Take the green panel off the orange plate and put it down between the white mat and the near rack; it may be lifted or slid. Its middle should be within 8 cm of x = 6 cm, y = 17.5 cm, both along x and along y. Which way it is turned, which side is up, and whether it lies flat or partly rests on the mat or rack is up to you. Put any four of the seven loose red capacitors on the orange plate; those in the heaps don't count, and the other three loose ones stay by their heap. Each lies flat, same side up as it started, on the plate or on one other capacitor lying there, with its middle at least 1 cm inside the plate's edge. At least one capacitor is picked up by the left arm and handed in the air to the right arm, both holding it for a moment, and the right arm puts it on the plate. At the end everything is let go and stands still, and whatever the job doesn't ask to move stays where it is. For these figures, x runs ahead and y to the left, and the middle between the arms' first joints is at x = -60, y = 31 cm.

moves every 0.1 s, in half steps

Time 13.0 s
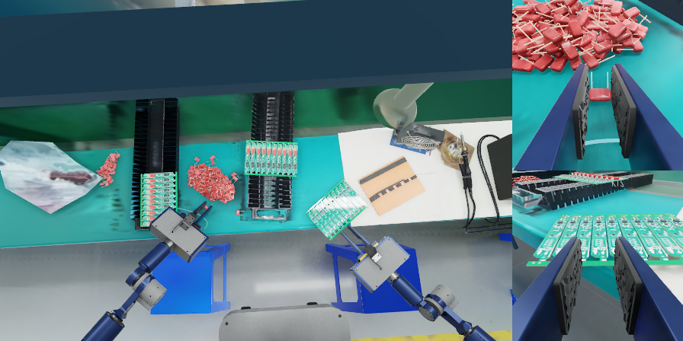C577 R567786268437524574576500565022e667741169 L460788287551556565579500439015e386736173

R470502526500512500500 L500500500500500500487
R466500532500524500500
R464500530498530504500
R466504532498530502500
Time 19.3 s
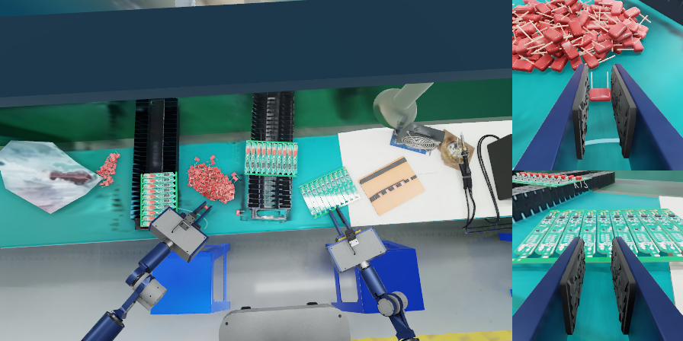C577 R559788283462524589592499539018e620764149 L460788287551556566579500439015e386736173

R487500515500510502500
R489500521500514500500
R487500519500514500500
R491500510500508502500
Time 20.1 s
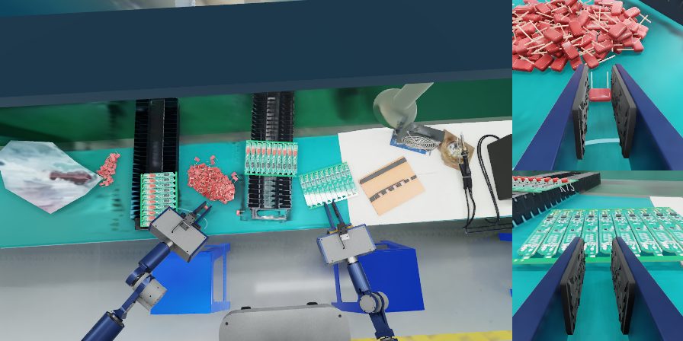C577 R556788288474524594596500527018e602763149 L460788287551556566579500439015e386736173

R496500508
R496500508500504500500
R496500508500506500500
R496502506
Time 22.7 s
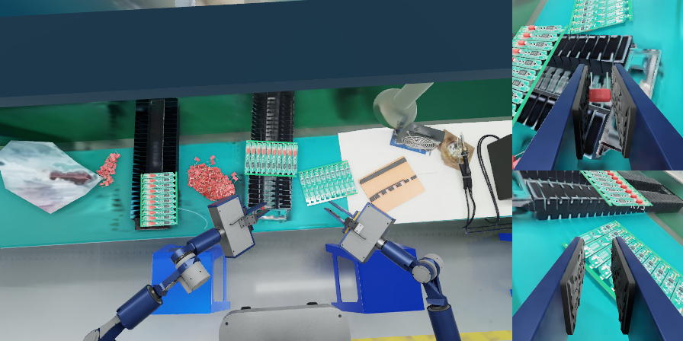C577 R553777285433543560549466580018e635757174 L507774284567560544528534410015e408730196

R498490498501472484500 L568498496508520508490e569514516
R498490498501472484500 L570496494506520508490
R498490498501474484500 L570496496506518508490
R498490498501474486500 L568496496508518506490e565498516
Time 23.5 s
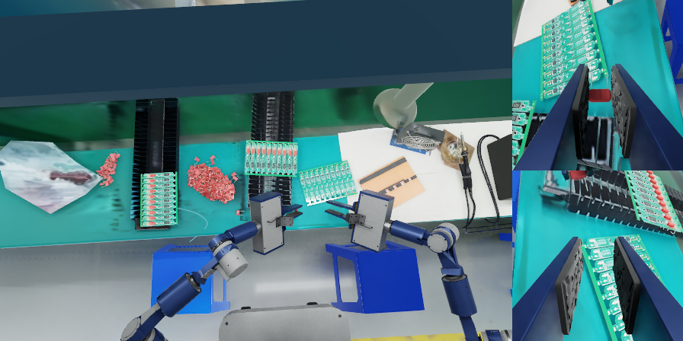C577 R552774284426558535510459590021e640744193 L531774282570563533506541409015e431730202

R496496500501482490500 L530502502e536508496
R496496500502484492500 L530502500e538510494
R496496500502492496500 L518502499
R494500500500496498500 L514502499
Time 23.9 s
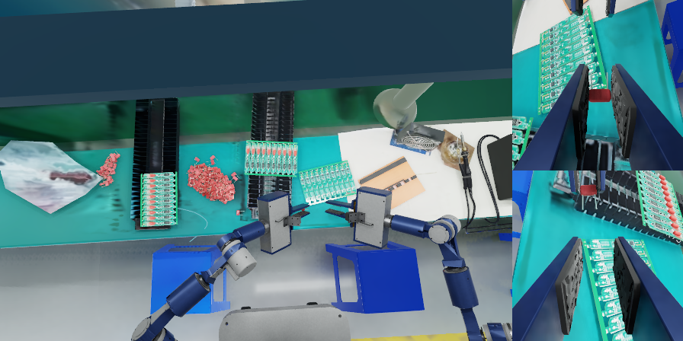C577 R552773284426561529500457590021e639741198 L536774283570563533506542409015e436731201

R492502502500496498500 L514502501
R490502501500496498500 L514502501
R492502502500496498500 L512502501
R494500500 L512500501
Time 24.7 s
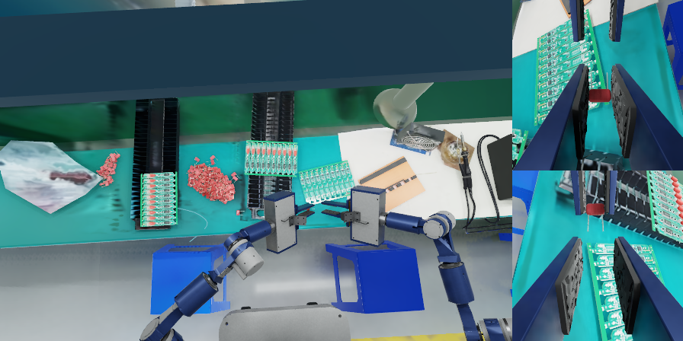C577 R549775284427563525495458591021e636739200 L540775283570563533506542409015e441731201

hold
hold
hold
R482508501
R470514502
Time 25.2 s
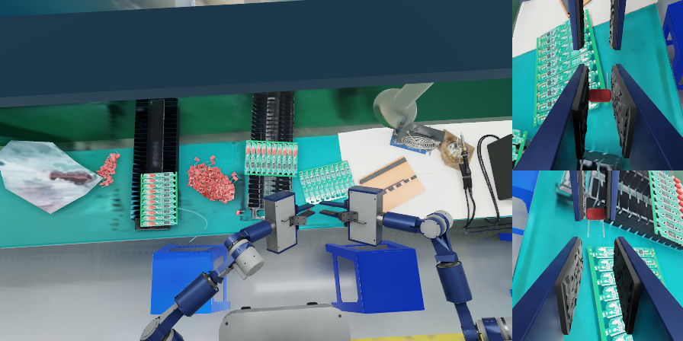C577 R547776284427563525494458591021e634739201 L540775283570563533506542409015e441731201

R470514502
R476510503
R480508503
R484506503
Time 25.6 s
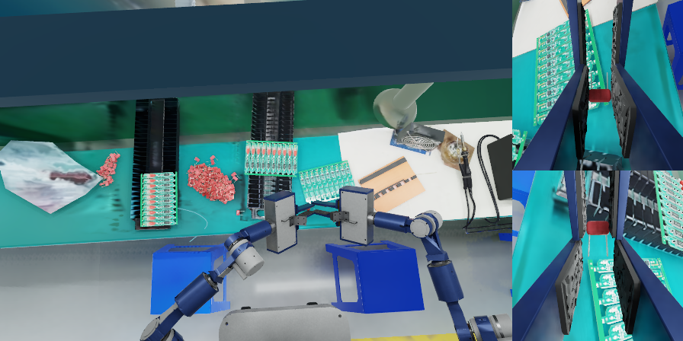C577 R542778284427563525494458591021e631739202 L540775283570563533506542409015e441731201

R486506501
R490506501
R490504501
R494502500
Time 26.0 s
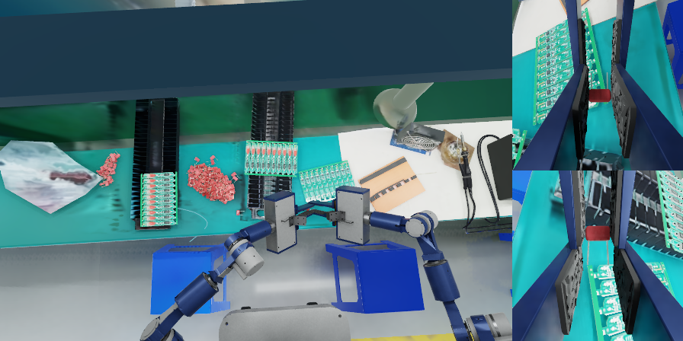C577 R540779284427564525494458591021e629739202 L540775283570563533506542409015e441731201

R494502500
R492502502
R492502502
R494502500
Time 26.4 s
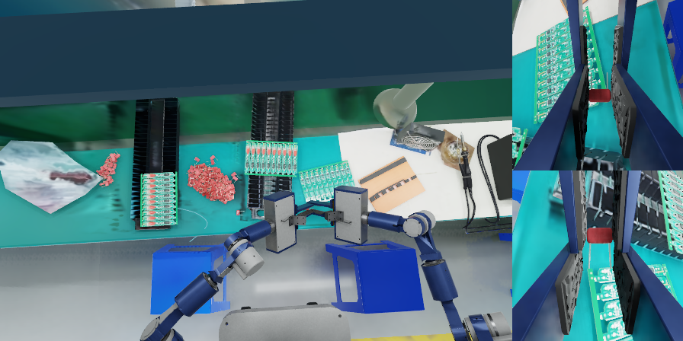C577 R539780285427564525494458591021e628739202 L540775283570563534506542409015e441731201

hold
hold
hold
R500498500500500500478
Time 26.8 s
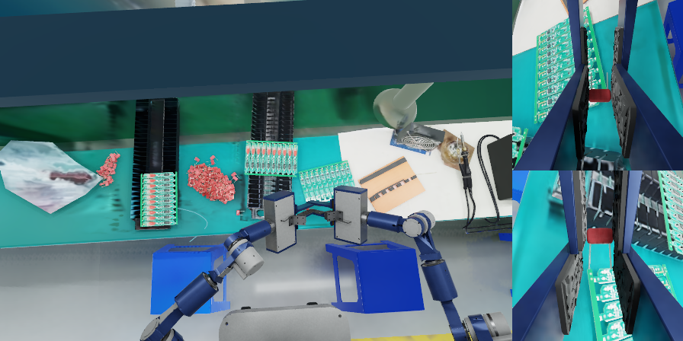C577 R539780285427564525494458590018e628739202 L540775283570563534506542409015e441731201

R500498500500500500478
R500500500500502500486
R500500500500500500486
R500500500500500500486
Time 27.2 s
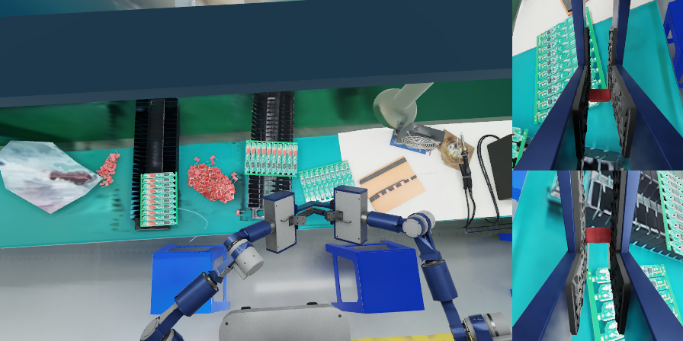C577 R539780285427564525494457590015e628739202 L540775283570563534506542409015e441731201

hold
hold
hold
hold
L500500500500500500514
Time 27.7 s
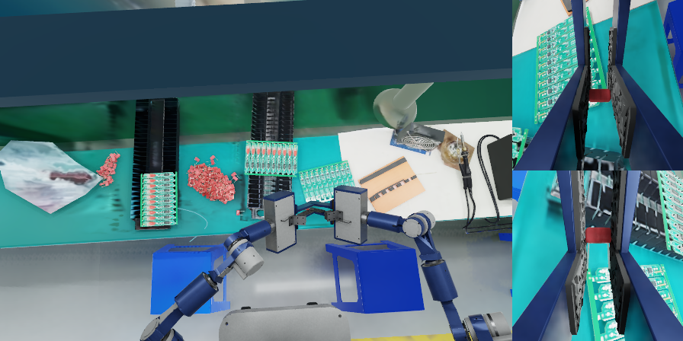C577 R539780285427564525494457590015e628739202 L540775283570563534506542409017e441731201

L500500500500500500513
L500500500500500500506
hold
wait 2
R520498501498502500490 L484486495500496500500
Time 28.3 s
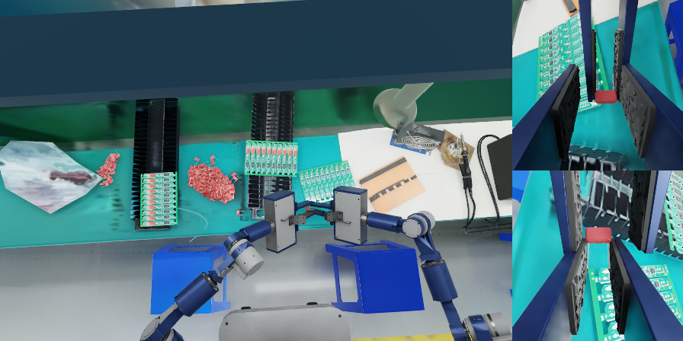C577 R539780284427564525494458590015e629739202 L540774283570563534507542409028e440732200

R538498502 L467474490498490498500
R554498503492506498490 L454486493496478496500
R560498501488510497490 L448502497492468494500
R562496502488510497490 L446506495492466492500
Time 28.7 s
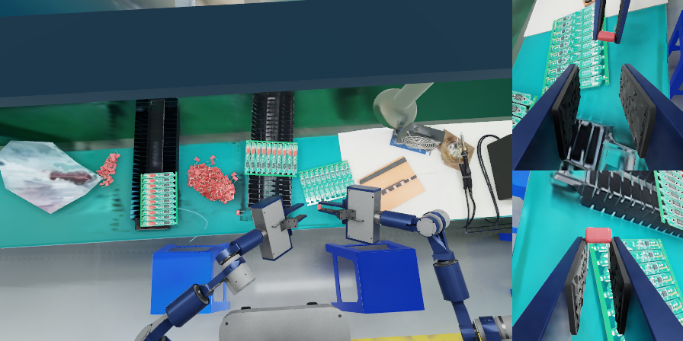C577 R549779285429566525498463593015e634738201 L531772281566561543525537410028e434739194

R562496502488510497490 L448504495492464492500
R562496502488510495490 L448506495492464494500
R560496501490512495490 L448504495492466494500
R560498501490512497490 L448504495492466492495
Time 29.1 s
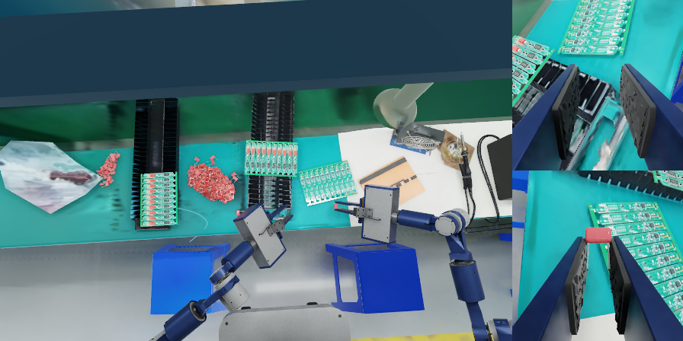C577 R562777285432569525506471596015e641737201 L520772280556561556550529418027e434748184

R562498500488510497490 L450502495492464492495
R562500500488510495490 L450502495492464492500
R562500502488510495490 L450502495492464492500
R562502502488510497490 L450504493490464491500
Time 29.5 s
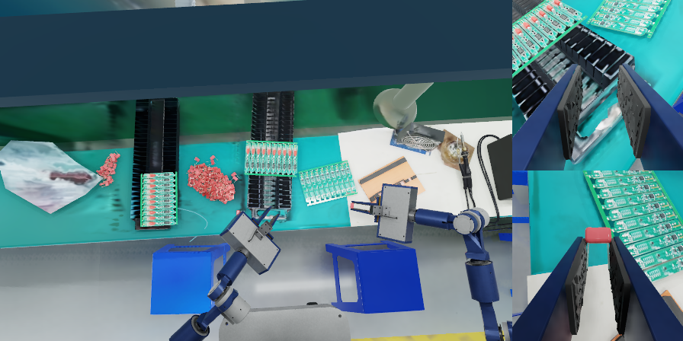C577 R575778285436573523512480597015e647735200 L510773280544561566572521433024e438755175

R562502502488512497490e516494497 L450504493490466491500
R562502502488512497490e514494497 L450504495492466492500
R562502502488510497490 L450506495492464492500
R562504500488510495490 L452510493492464492500
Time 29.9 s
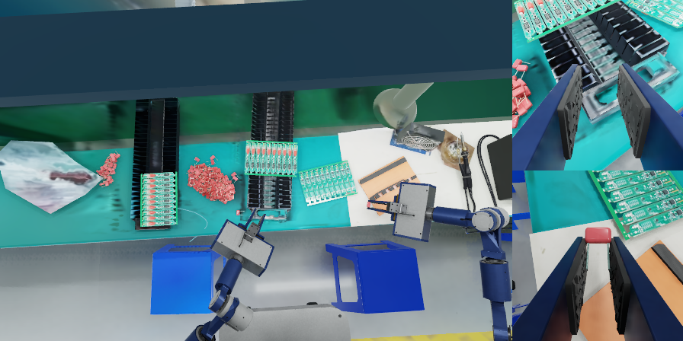C577 R587778285439576522520488597015e651733200 L499774279530563572588512453024e445758168

R562506500488512495490 L454512493492464494500
R560502501488512497490 L454518495490464493500
R558504501488510497490 L458520496492466492500
R536502500494506498490 L474514496496480496500
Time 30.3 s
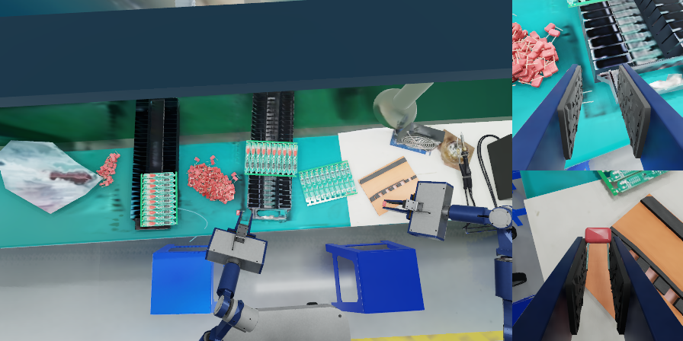C577 R599779286443579520527495596015e654729201 L490776278515566574597505476024e453759162

R530504500494504498490 L478514497496484496500
R534506500492506498490 L474516498494480494500
R534504502494506498490 L476516499494480496500
R524502501496504500490 L484510499496486498500
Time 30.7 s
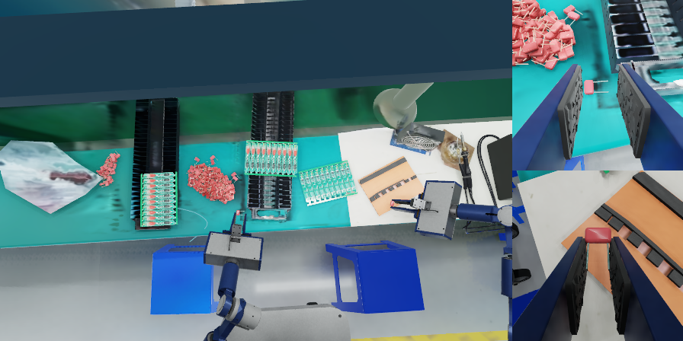C577 R605780286444581519531499595015e656728201 L486779277508568573599501488024e456758161

R508506502 L492510504498494500500
R498512502 L496512508
R496512502 L495512510500498500500
R496510502 L498508508
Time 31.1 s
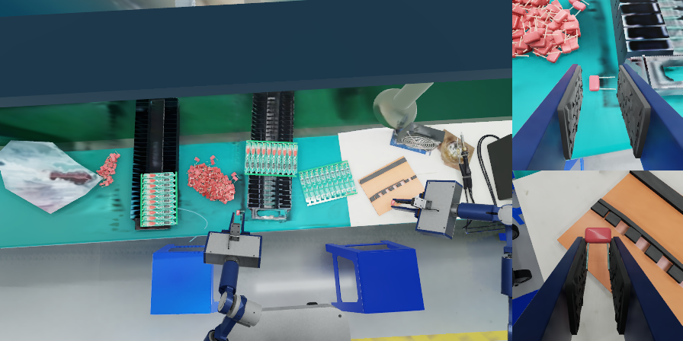C577 R605781286444581519532500595015e655728201 L485782278506569572600501491024e457758161

R498508500 L498508506
R498508500 L498508506500498500500
R498508502498502498490 L498508506
R496508502 L498506506
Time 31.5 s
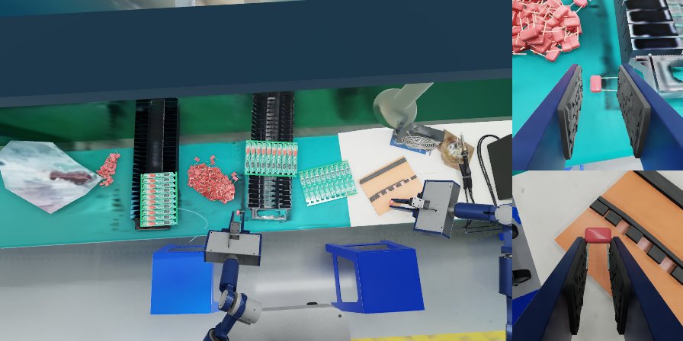C577 R605782286445581519532500595015e655728201 L484784279505569572600501492024e457758161

R498506500 L498502506
hold
hold
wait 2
R498508502 L500510506500500500494
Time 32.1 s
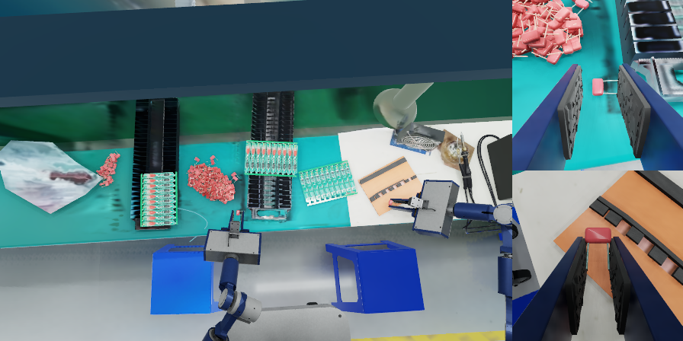C577 R604783287445581519532500595015e654728202 L484784280505569572600501492023e456758162

R494514504 L499516510500500500494
R492514502 L499514510
R494510502 L499510510
R496508502 L500510508
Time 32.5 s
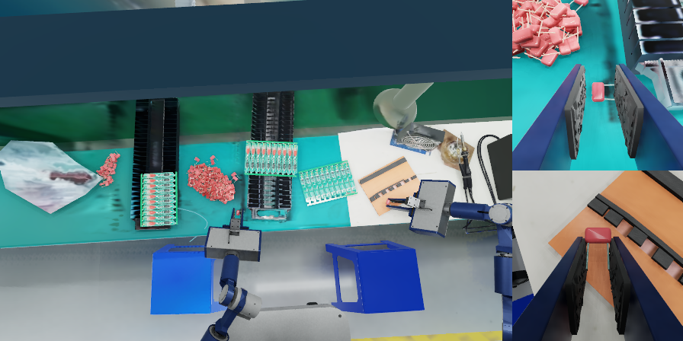C577 R603785287445581519533500595015e653729202 L484787282505569573600501492020e456758163

R496508502 L500508508
R498506500 L500504504
R496504500 L500504504
R496506502 L500506506
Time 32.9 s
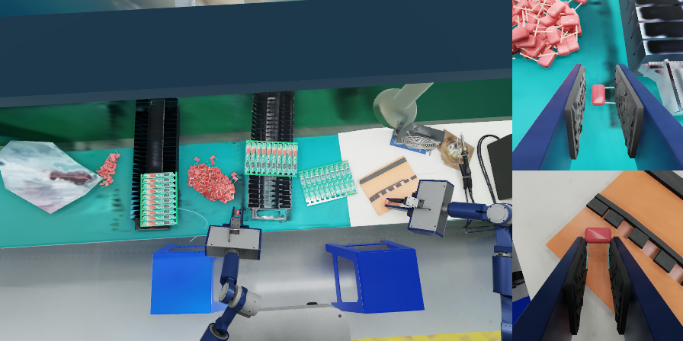C577 R603786288445581519533500595015e652729202 L484788283505569572600501492019e456757163

R496506502 L500508506
R498504500 L500504504
hold
hold
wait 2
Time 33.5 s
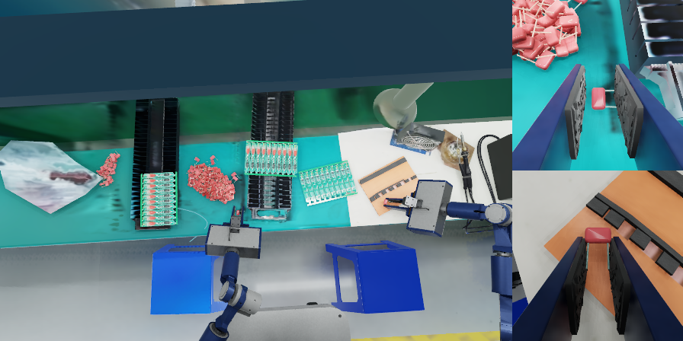C577 R602787288445581519533500595015e652729202 L484789284505569573600501492019e456757164

R500500500500500500514 L500500500500502500481
R500500500500500500513 L500500500500502500481
R500500500500500500506 L498500500500500500493
L500500500500500500493
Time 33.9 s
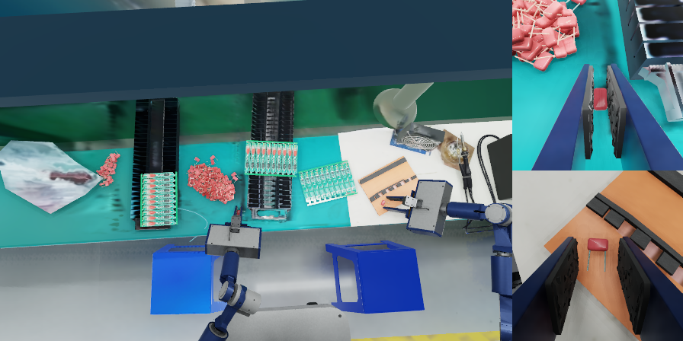C577 R602787288445581519533500595027e652729202 L485789284506568573600500491008e455757164

L500500500500500500493
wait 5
R502492500 L500478500500502500493
R504484498 L500456500500506500493
R498480494502504502500 L502440502500518498493
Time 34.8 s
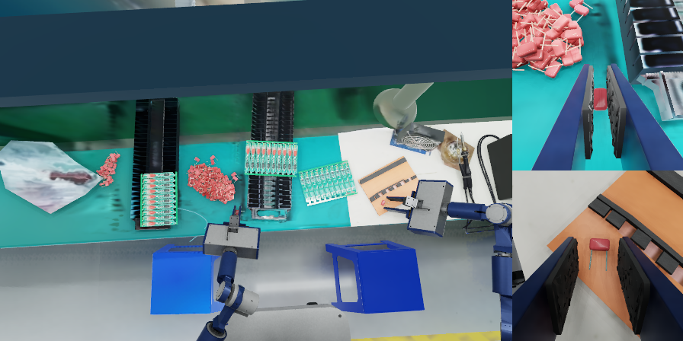C577 R602785287445581519533500595027e653730201 L484783284509569572599500487008e455757166

R493480490502510504500 L504434500500528498493
R489486487502514504500 L520440497500532500493
R487492485504516502500 L541450492500534500493
R485494485504516502500 L555470489500530500493
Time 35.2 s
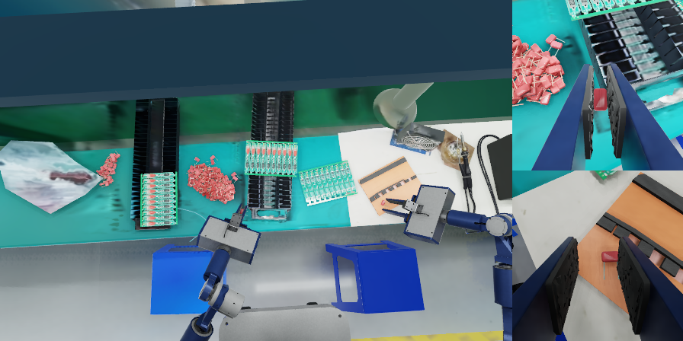C577 R599782285445579527543499590027e656734196 L490772283525569568594500465008e449755172

R483494485504514504500 L563486488500526500493
R483492485504516504500 L569496486500526500493
R483494483502516504500 L569498484500524498493
R483494485502516502500 L567500484500524498493
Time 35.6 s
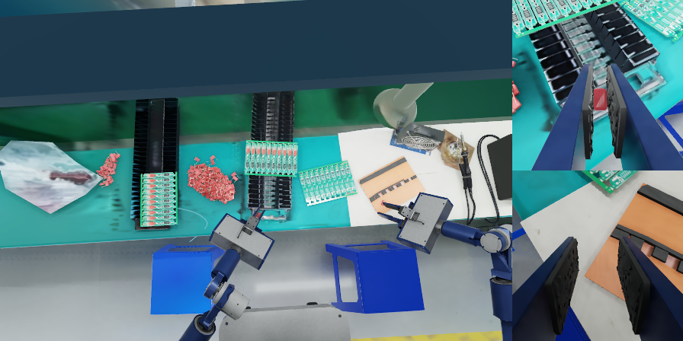C577 R595780282446577535553499585027e658738189 L503771280538569562586500448008e449753175

R485492485504516502500 L567500486500524500493
R485492485504516504500 L567502486500524500493
R483494485504516504500 L569504484500524500493
R483492485504516504500 L567508484500524500493
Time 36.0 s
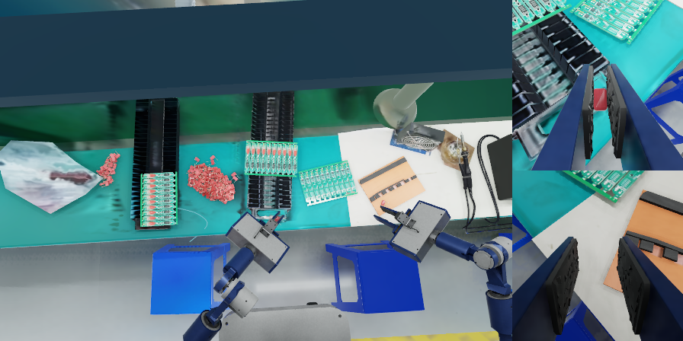C577 R592778279449574543563498577027e659742183 L518773276548569554575500434008e450751178

R483492485502516504500 L567508486500524500493
R483492485502514502500 L567510486500524500493
R483492485504514502500 L567512486502524500493
R483492485504516504500 L561518490500522500493
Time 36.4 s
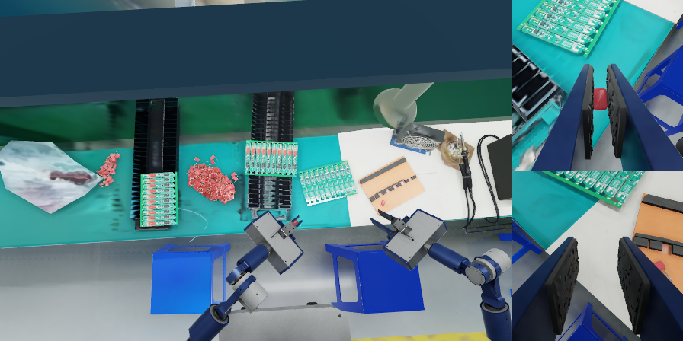C577 R589777276453572551572499569027e658745178 L532775273557569545562500421008e452748182

R483492485504516504500 L556522493500520498493
R483492485504516504500 L546526505500512498493
R483492487504516504500 L533532512
R490496491502510502500 L518520507500502500493
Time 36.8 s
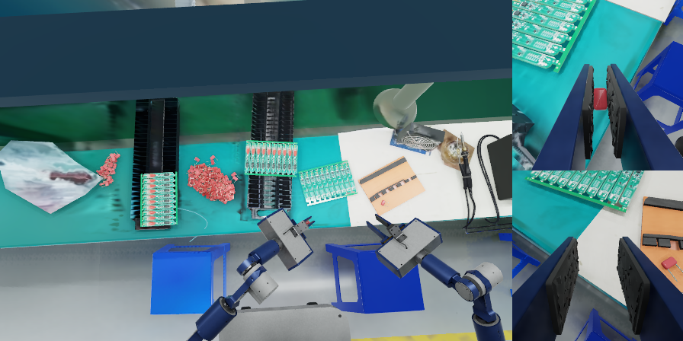C577 R585775273457569557579499561027e655749174 L540781274560569540556500417008e455745185

R488496493502506500500 L514516507
R486496491502508500500 L513522511
R486494491502508502500 L511522511
R492498496 L508512506
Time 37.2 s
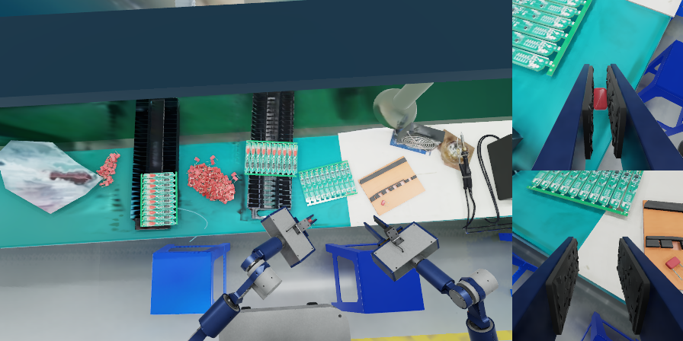C577 R583774272459568561583499556027e653751172 L543785276561569540555500417008e456744186

R490500497 L506508504
R488498497500502500500 L508510504
R488498495 L506510506
R492500498 L504506504
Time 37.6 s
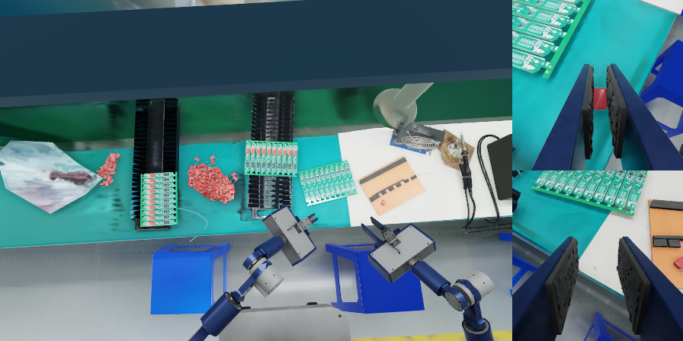C577 R581774271460568561583499555027e651752172 L544787277561569540555500417008e457743186

R492500500 L504504502
R492500500 L504504502
R490500497 L504504502
R490500497 L504504502
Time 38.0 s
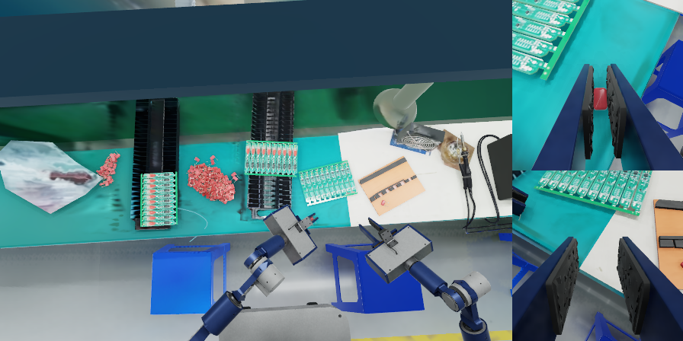C577 R579774271460569561583499555027e649753172 L544788277561569540555500417008e458743186

R492500500
hold
hold
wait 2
L500502500500500500519
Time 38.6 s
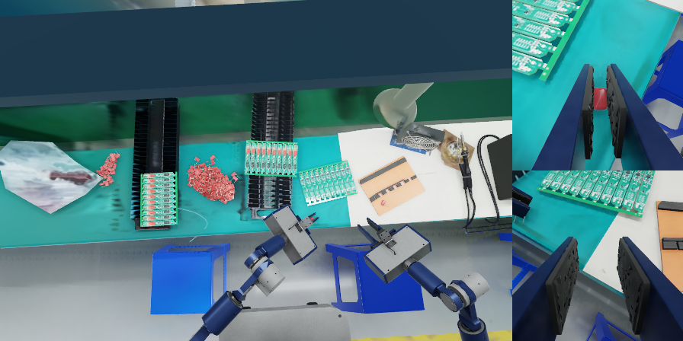C577 R579774271460568561583499555027e649753172 L545789277561569540555500417013e458743187

L500500500500500500519
L500500500500500500509
hold
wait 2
R490500499 L494480500
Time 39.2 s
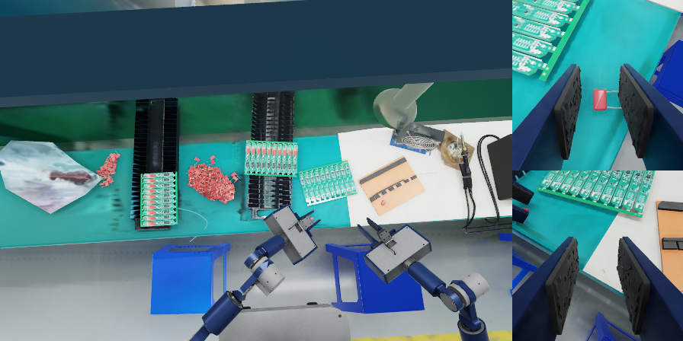C577 R578774271460568561583499555027e648753173 L544788277561569540555500417026e458743187

R480502501 L486460497500496500500
R474502500 L478446507500488500500
R474504500 L471444516500480500500
R474504500 L459454524500476500500
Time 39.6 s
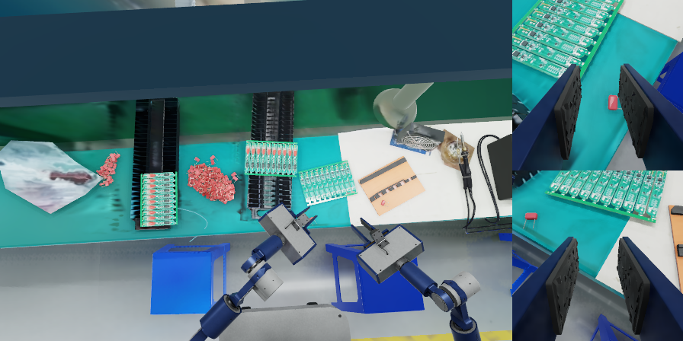C577 R573775271460568561583499555027e644755173 L539777280557568546564499423026e458743186

R474502500 L450466527500476500500
R474502500 L444482531500476502500
R474502500 L440492533502476502500
R474502500 L440498535500478500500
